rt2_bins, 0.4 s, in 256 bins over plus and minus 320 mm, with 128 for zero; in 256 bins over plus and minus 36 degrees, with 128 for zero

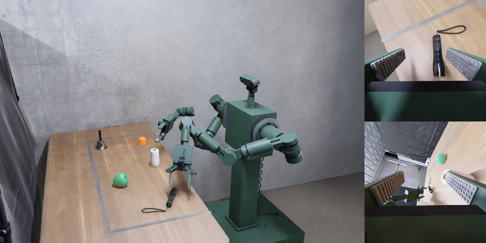R 639 -65 175, 66 74 -10, 13 -25 -96, 85. L 663 360 62, 32 52 -79, 85 -52 0, 85. Base. Camera 1142 1632 906, -34 -88 -34, -93 36 0

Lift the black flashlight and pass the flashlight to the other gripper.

0 128 128 128 128 128 128 0 128 128 128 128 128 128 0 136 129 128
